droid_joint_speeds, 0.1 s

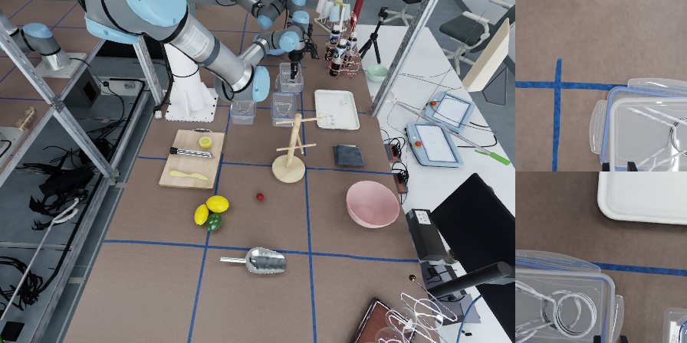R joints 33 -17 55 -85 113 64, 533 123 125, 0 6 -100, 2 -100 -6, 19. L joints -50 -115 -97 -96 -125 -54, 527 314 123, 0 -6 -100, 1 -100 6, 19. Camera 396 -1134 1002, -2 57 -82, 100 5 1

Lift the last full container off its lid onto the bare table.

[-0.04, 0.02, -0.24, 0.24, -0.03, 0.03, 0.78, 0.08, -0.01, 0.21, -0.24, 0.05, -0.08, 0.78]
